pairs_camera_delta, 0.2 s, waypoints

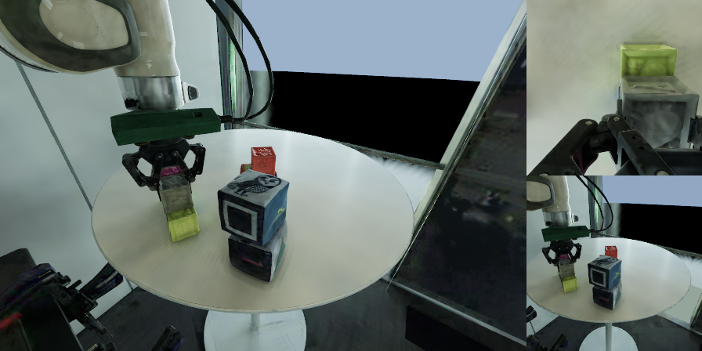R -182 34 418, -3 87 50, -87 22 -44, 50. Camera 324, 3 -87 -49

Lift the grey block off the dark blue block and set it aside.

position x=+5 y=-9 z=-5 rotation rx=+0.2 ry=+0.1 rz=+0.1 grip=-40
